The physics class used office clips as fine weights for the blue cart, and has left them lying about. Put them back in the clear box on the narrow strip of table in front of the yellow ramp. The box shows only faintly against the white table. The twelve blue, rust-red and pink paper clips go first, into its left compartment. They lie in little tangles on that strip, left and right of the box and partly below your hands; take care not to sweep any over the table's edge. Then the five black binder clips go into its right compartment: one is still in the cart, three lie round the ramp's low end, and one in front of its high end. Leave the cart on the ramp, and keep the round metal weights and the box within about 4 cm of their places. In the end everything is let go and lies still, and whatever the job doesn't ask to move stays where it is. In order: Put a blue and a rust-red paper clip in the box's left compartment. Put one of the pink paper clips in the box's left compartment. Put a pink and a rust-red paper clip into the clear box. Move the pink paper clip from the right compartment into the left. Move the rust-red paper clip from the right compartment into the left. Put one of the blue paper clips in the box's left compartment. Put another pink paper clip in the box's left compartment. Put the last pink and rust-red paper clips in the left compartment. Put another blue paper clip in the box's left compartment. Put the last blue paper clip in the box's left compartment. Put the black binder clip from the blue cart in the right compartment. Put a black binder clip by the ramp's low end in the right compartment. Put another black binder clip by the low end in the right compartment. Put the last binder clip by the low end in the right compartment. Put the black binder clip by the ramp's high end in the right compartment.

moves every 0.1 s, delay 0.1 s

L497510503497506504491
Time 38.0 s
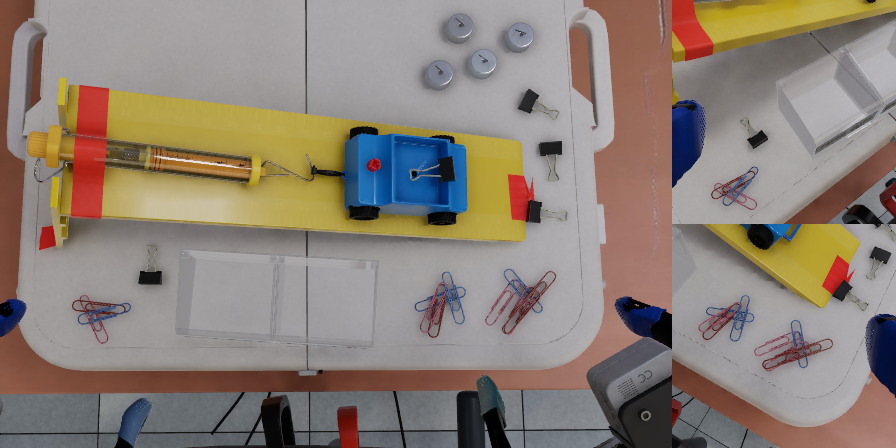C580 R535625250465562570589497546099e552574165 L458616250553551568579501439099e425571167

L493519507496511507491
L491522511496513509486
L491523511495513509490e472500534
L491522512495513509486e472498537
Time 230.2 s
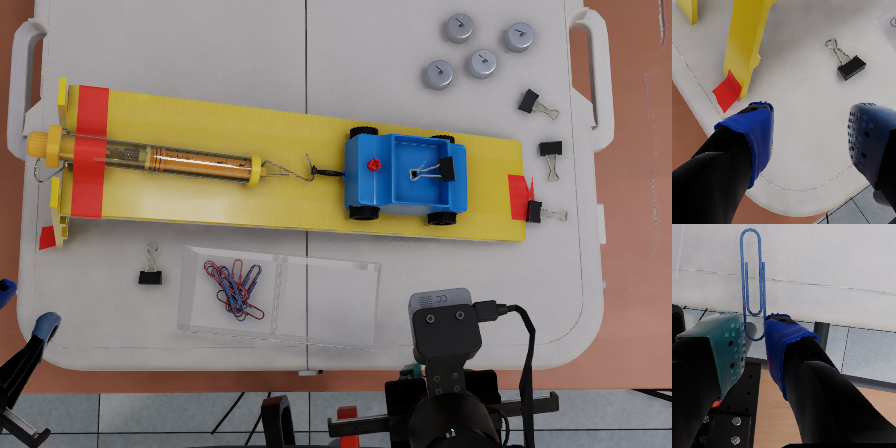C580 R517653245497594535600500509009e546588184 L440637260543567560580501441037e414574186

hold
hold
hold
hold
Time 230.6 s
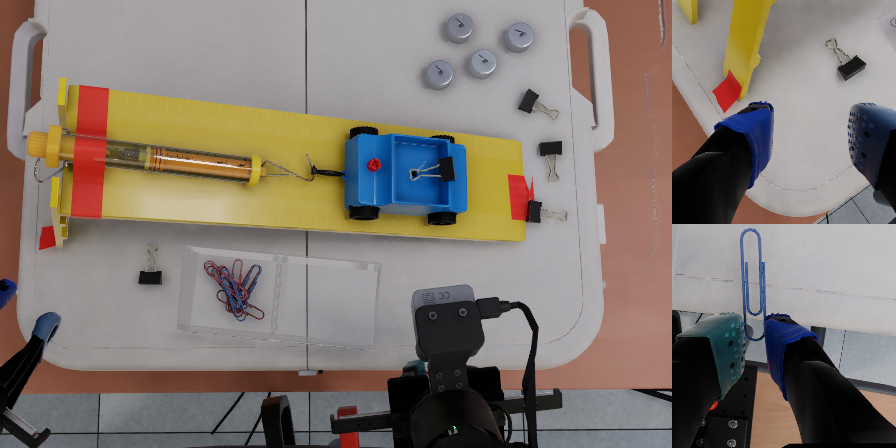C580 R517652245497594535600500509009e546588184 L440637260543567560580501441037e414574186

hold
R500482500499493500500
R499464500497486499500
R492462507498483498500
R483469511499483498500
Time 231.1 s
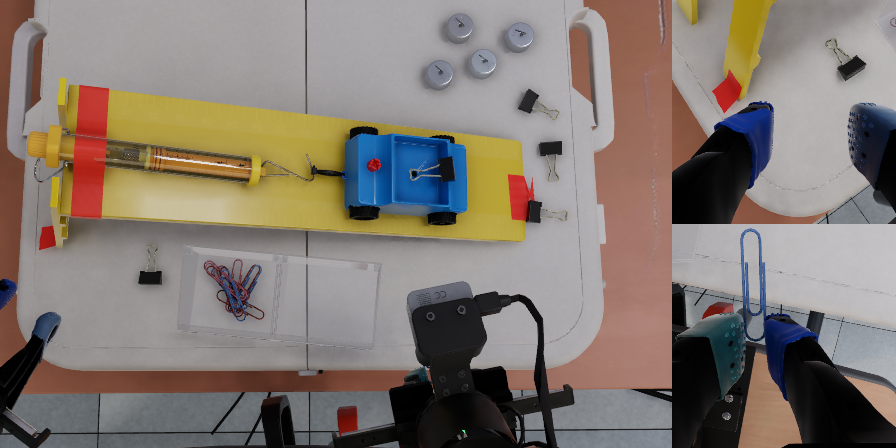C580 R517644244494595530598500520009e549588185 L440637260543567560580501441037e414574186

R473481516499483498500
R468490518499483498500
R476496514500489500500
R476498514500491499500
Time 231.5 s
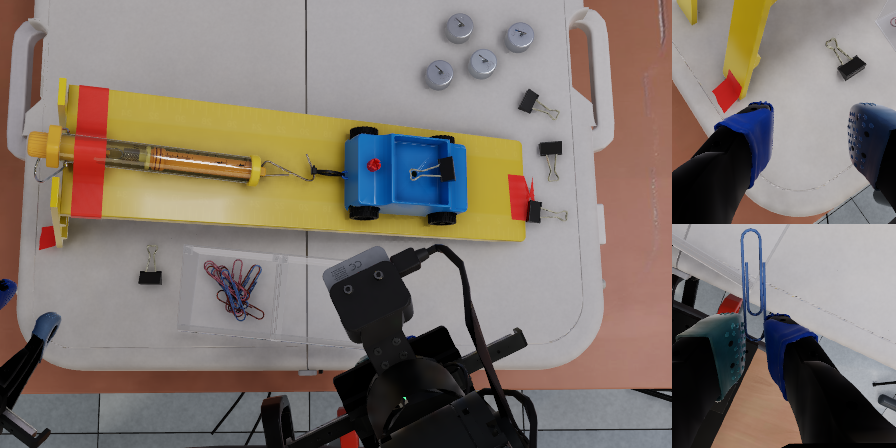C580 R507637248490596525591499542009e547590195 L440637260543567560580501441037e414574186

R471500514498488498500
R471499514499489500500
R473499515499489499500
R469500514497487498500
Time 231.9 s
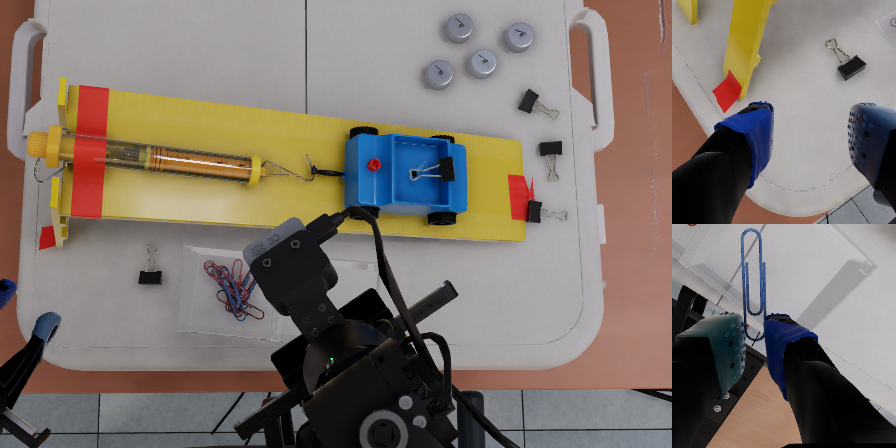C580 R497637253488597521584499555009e540592203 L440637260543567560580501441037e414574186

R472498513498489499500
R473499514499489499500
R470501514498487498500
R474500512498489499500
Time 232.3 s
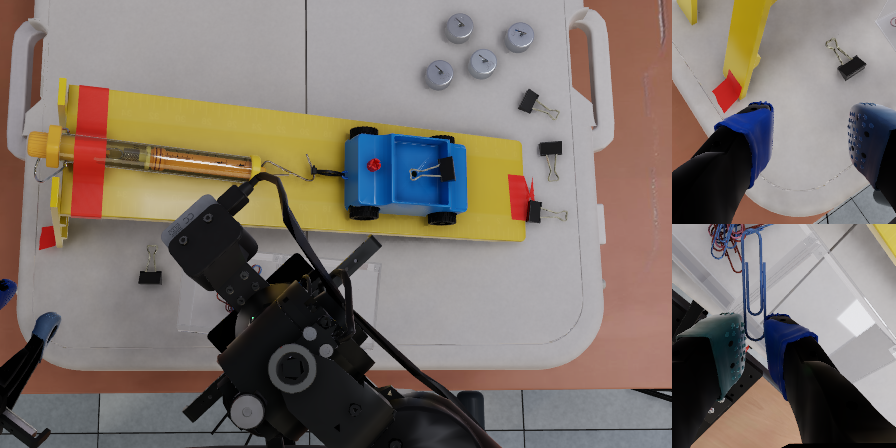C580 R485638257487598515573500568009e532592213 L440637260543567560580501441037e414574186

R483508510499493499500e491493521
R490517507499496499500e496494517
R495517506500496498500
R497514504
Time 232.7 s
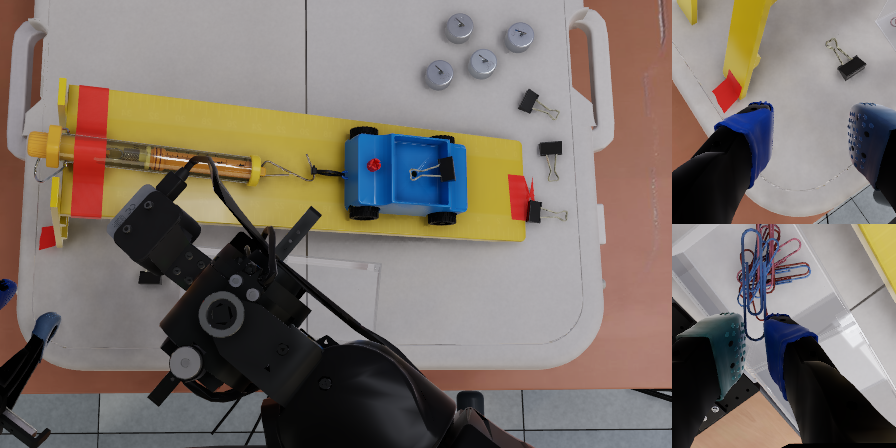C580 R479641260486598511566501575009e528591220 L440637260543567560580501441037e414574186

R499512501
R501511500
R500509500e502497507
R500508500e502496509
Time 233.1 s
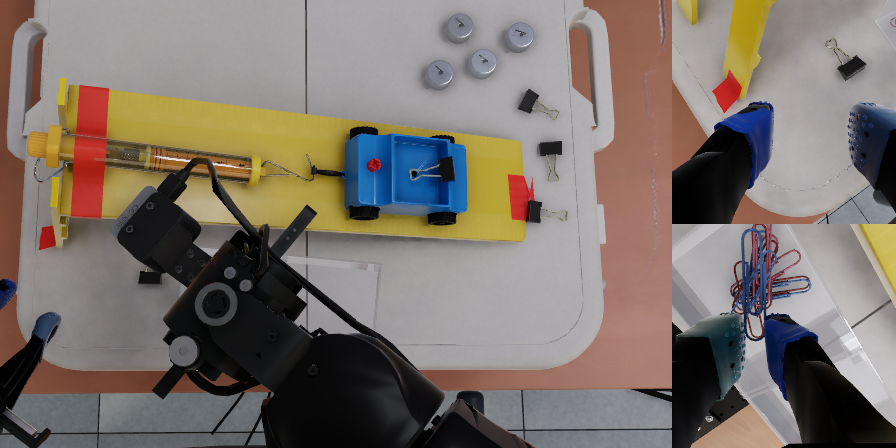C580 R477646260485598510565502576009e526590221 L440637260543567560580501441037e414574186

R503508504
R504509504501500498500
R502508502
R501504501
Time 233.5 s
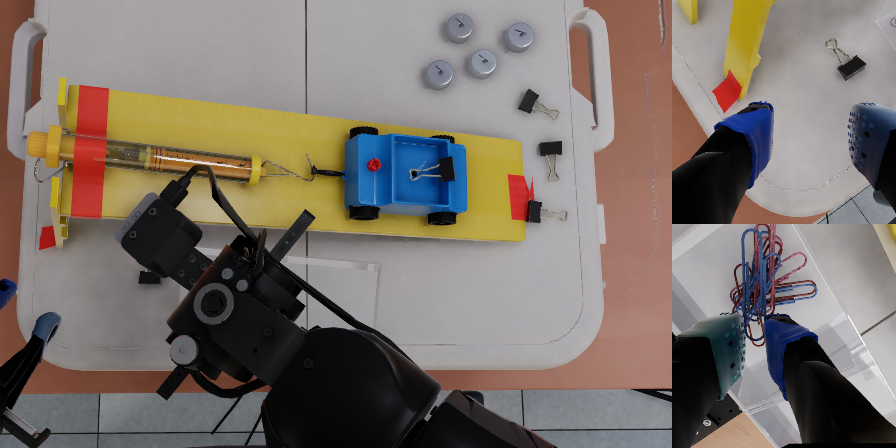C580 R478649260486598511564501577009e527589222 L440637260543567560580501441037e414574186

hold
hold
hold
hold
R500500501500499500508
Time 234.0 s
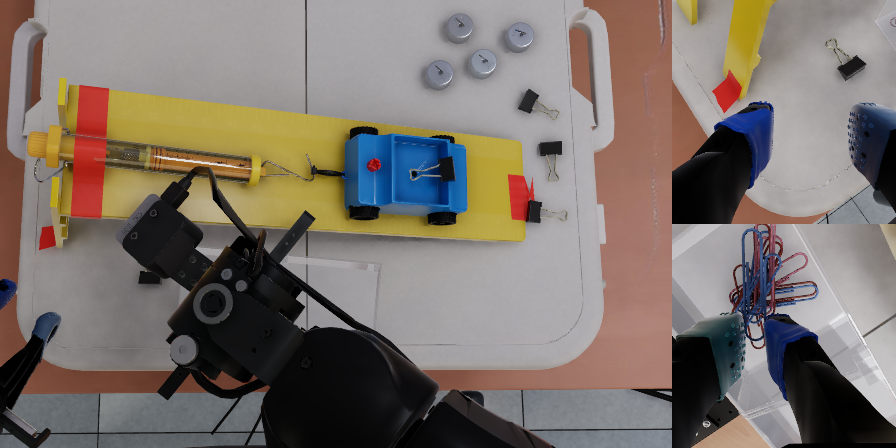C580 R478650260486598511564501577009e526589222 L440637260543567560580501441037e414574186

R501500501500500500508
R501500501500500500505
hold
hold
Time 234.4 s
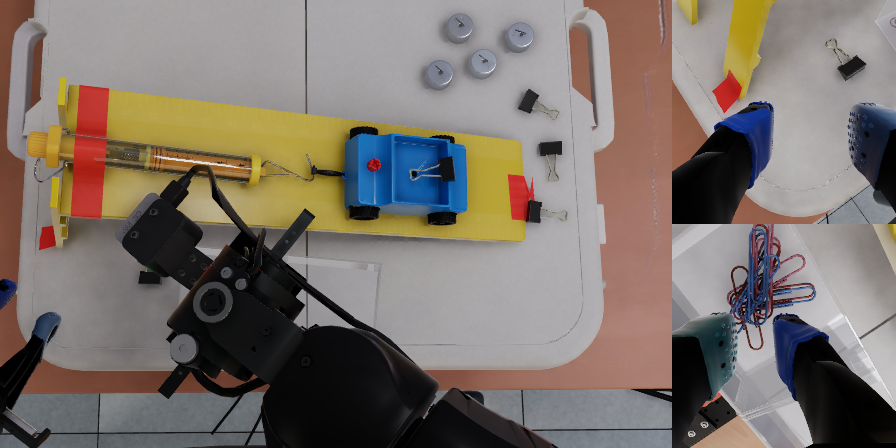C580 R478650260486598511564500577016e526589223 L440637260543567560580501441037e414574186

hold
R500477500
R500455500500499500500
R506449509502496502500
R517455515502494503500
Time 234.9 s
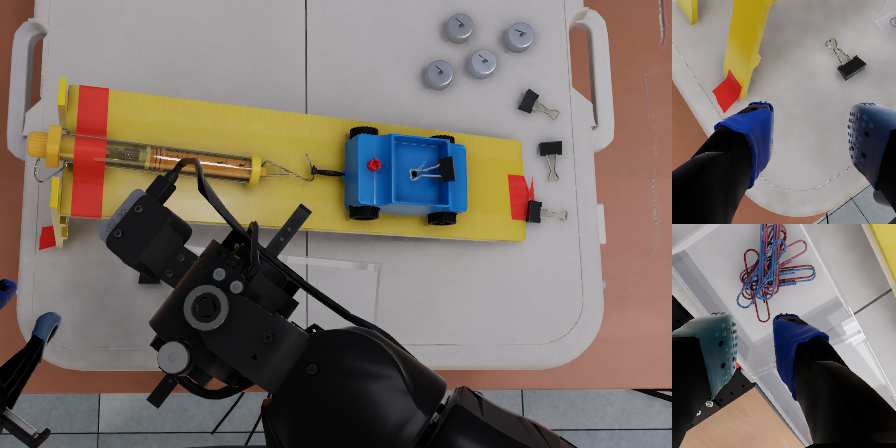C580 R478640260487599509562501579016e529589224 L440637260543567560580501441037e414574186

R529475520502493502500
R532491522503492501500e530489511
R535499521502493500500e529488509
R524499514502496499500
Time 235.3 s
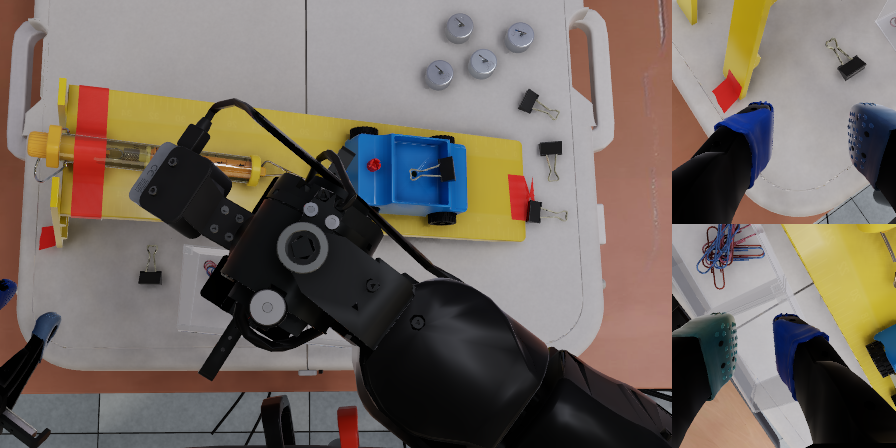C580 R486631265482598509554502584016e537586227 L440637260543567560580501441037e414574186

R523500513501496500500
R526500516500493502500
R537500522501494500500
R524499514501497500500
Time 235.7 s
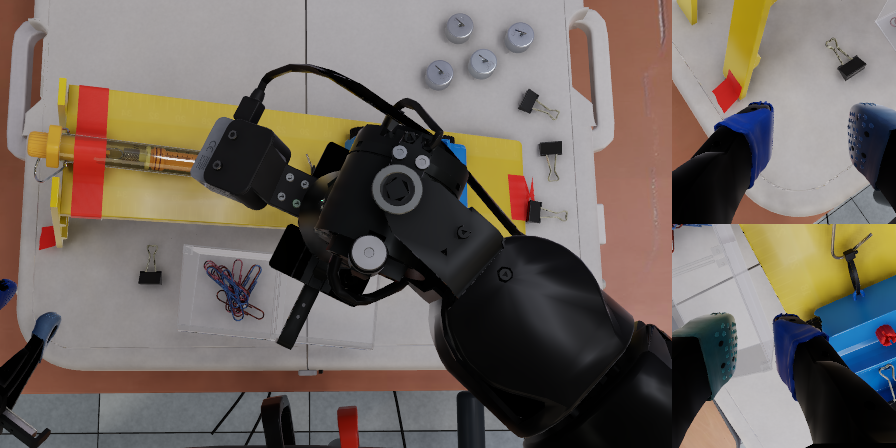C580 R496631271480598508545502589016e544583229 L440637260543567560580501441037e414574186

R522499513501496500500
R525500515501493502500
R532500518501495500500
R525499514501497500500e514485508
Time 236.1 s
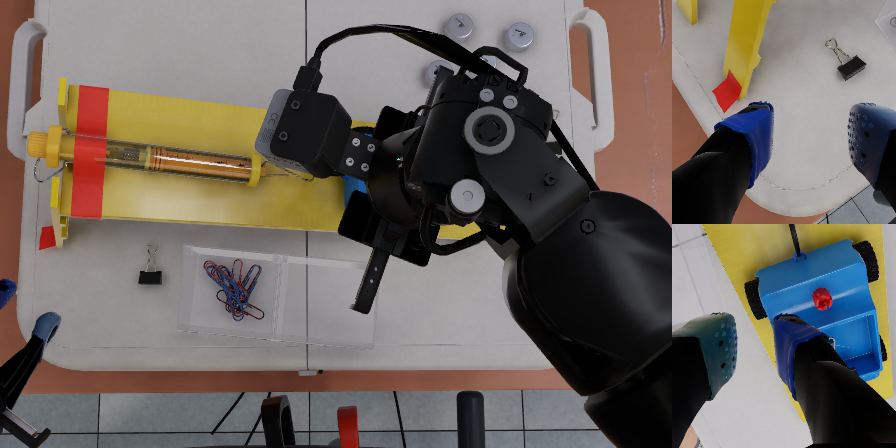C580 R507631277477597508536501593016e550579230 L440637260543567560580501441037e414574186

R517501511501497501516e512485509
R518503509501496499516
R517504508500497499508
R513503507500497499500
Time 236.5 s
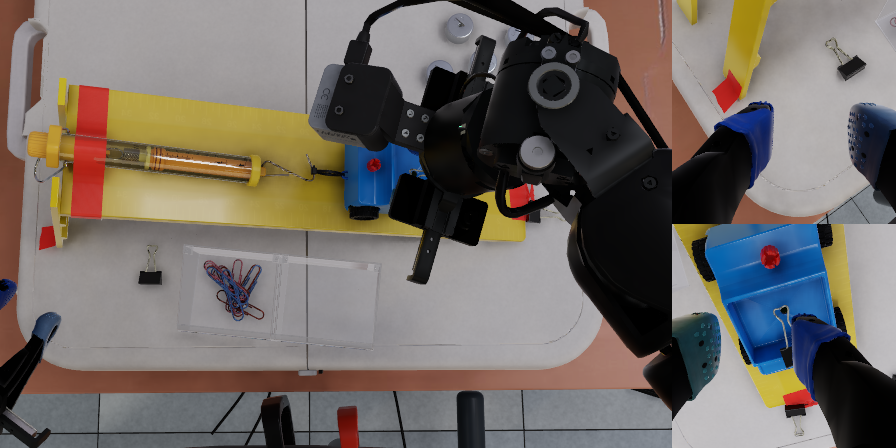C580 R514632281475597508531500595031e554574233 L440637260543567560580501441037e414574186

R511503505e506488507
R509502505500498499500e507486508
R510501505501498499500
R510501505
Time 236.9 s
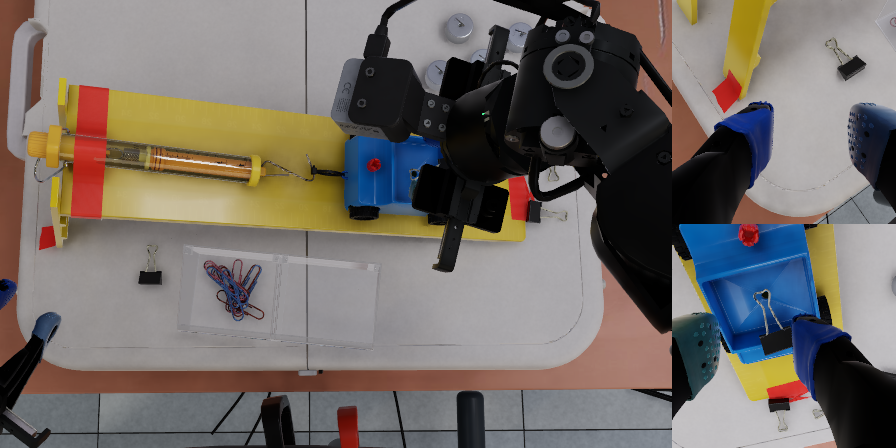C580 R517633283475596507527500596032e556571235 L440637260543567560580501441037e414574186

R509502504500498499500
R508502503
R506500503
R503500501
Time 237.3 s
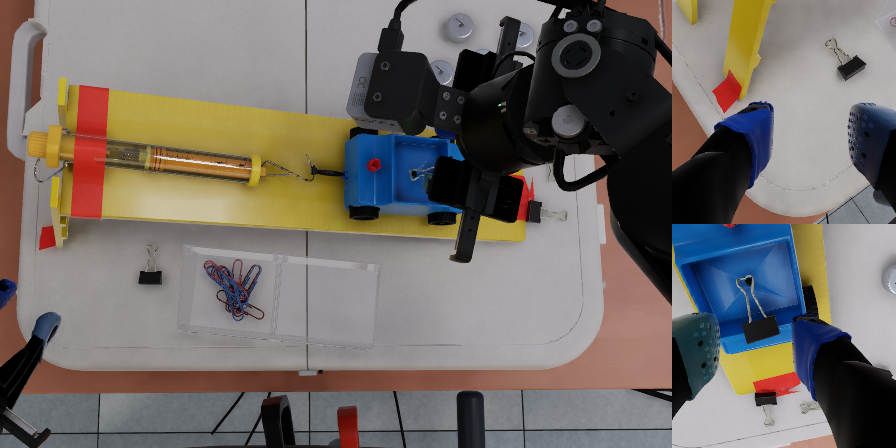C580 R519633285475597507525500597032e557567237 L440637260543567560580501441037e414574186

hold
hold
R503507499
R504513498
R505518497
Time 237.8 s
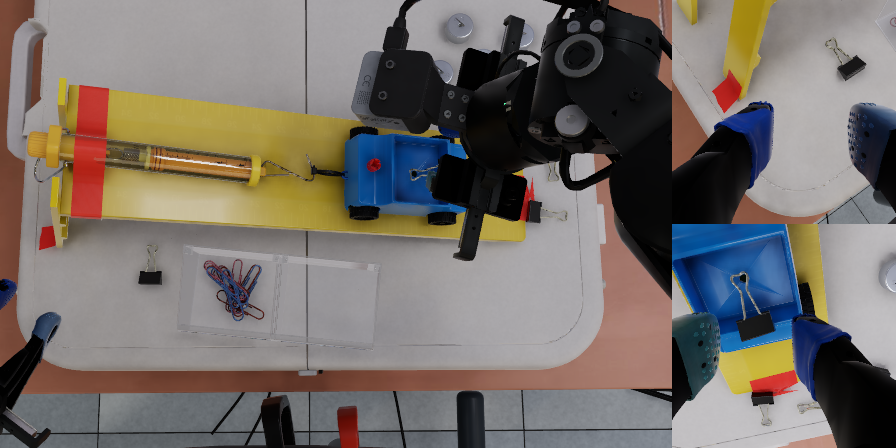C580 R520634285475597508526499597032e556567237 L440637260543567560580501441037e414574186

R503519496
R500515495
R499510497
R497505498500499501469
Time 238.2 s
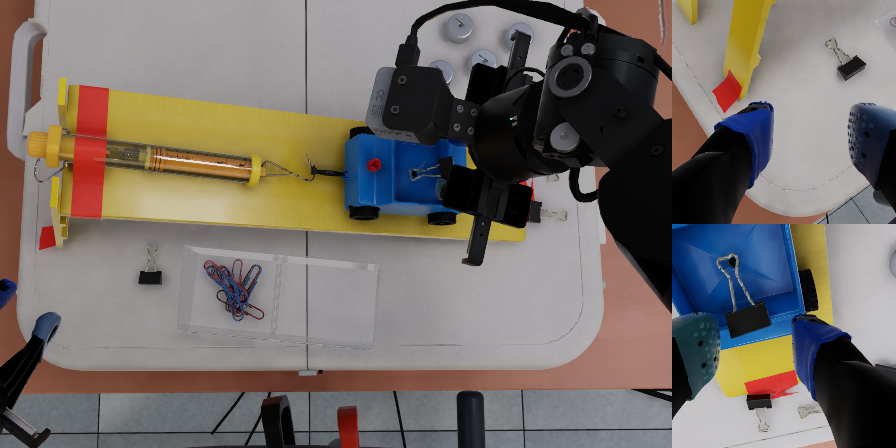C580 R522640285476597507526499597032e555568237 L440637260543567560580501441037e414574186

R498503498500499500469
R499502498499500500481
R499502498499500500481
R499502498500499500481
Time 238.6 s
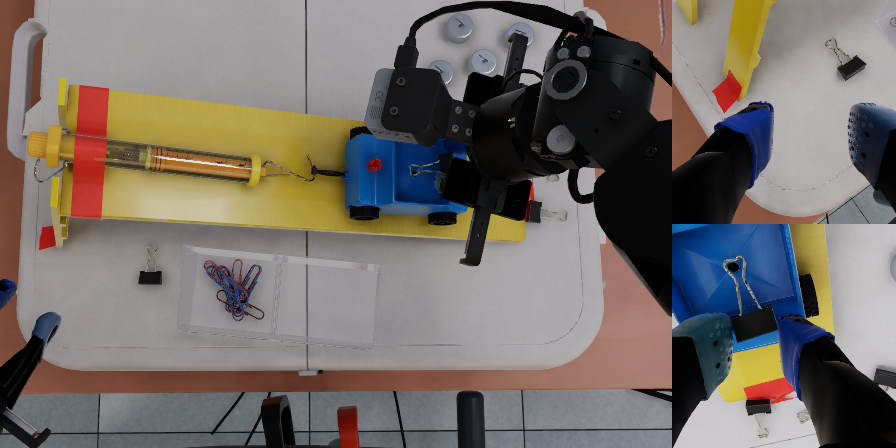C580 R522641285475596508526499597020e555568237 L440637260543567560580501441037e414574186

R498496498
R499490498
R499476500
R501465502
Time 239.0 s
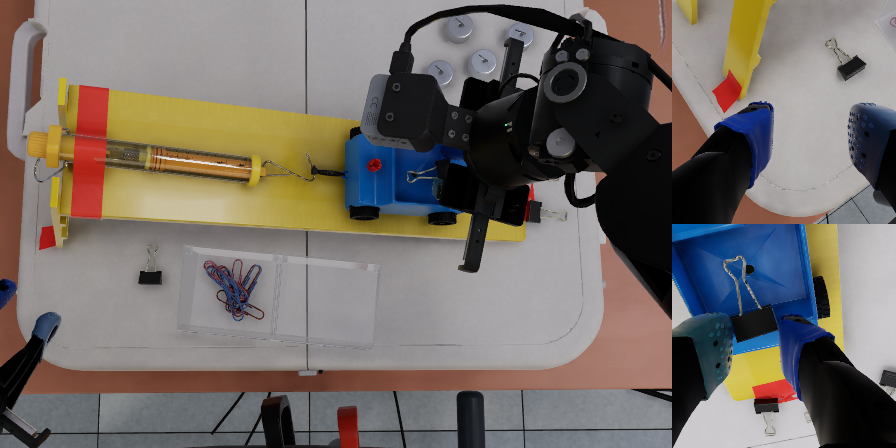C580 R521639283475597505525501597020e556568237 L440637260543567560580501441037e414574186

R500473505
R500489505
R501498502
hold
